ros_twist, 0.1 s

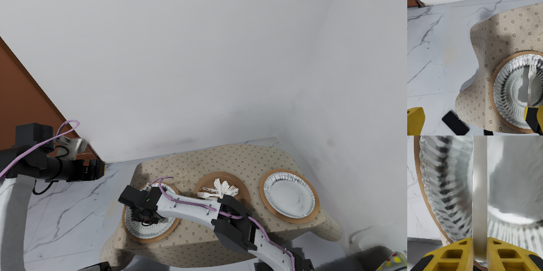R 209 216 67, 15 41 -90, -11 -90 -42, 10. L 279 360 303, 47 2 -88, 2 -100 -1, 94. Camera -47 -26 795, 69 -2 -73, -5 -100 -2

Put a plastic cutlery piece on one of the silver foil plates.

right_twist: {linear: {x: -0.005, y: 0.003, z: -0.061}, angular: {x: -0.03, y: -0.01, z: 0.01}}
right_gripper: {position: 0.005}
left_twist: {linear: {x: 0.000, y: 0.000, z: 0.000}, angular: {x: 0.00, y: 0.00, z: 0.00}}
left_gripper: {position: 0.094}
